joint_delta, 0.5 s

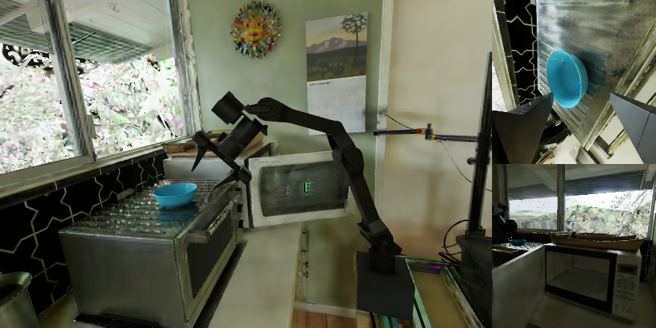R joints 24 111 131 -63 0 90, 458 203 323, 66 29 -69, -64 -28 -72, 71. Camera 103 754 499, 38 -90 -22, -92 -37 -7

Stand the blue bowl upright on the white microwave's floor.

R502511498506506498470
